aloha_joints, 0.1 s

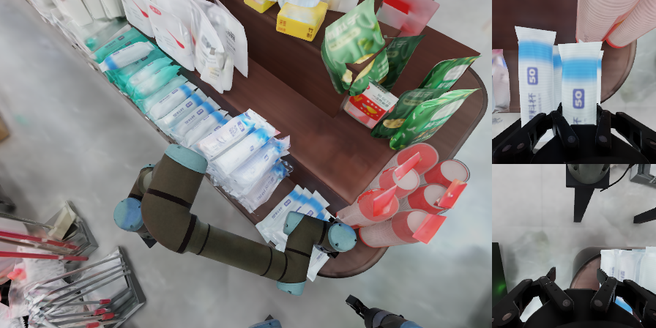R joints 61 -106 133 -117 -90 -29, 352 -428 240, 0 0 -100, 0 100 0, 88. L joints 27 -54 79 -115 -90 -243, 433 -184 184, -1 0 -100, 1 -100 0, 66. Camera 236 -54 1188, 22 29 -93, 71 -71 -5
[0.466, -0.939, 1.374, -2.001, -1.577, -4.240, 0.76, 1.065, -1.856, 2.321, -2.043, -1.578, -0.498, 1.00]

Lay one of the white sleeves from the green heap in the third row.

[0.487, -0.924, 1.362, -2.005, -1.577, -4.219, 0.31, 1.065, -1.856, 2.321, -2.043, -1.578, -0.498, 1.00]
